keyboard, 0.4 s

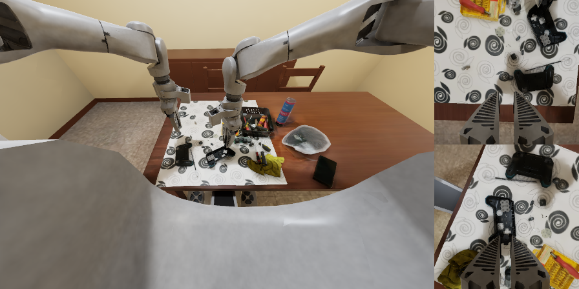R 45 487 413, -5 100 -7, -42 4 90, 24. L -213 454 501, 0 100 -1, 5 -1 -100, 36. Base. Head 0 51. Camera 560, -1 77 64, 100 1 0

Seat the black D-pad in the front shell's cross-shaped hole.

R> a6 f25 w1 i5 q5 l3 x5 L> d2 r7 w6 i1
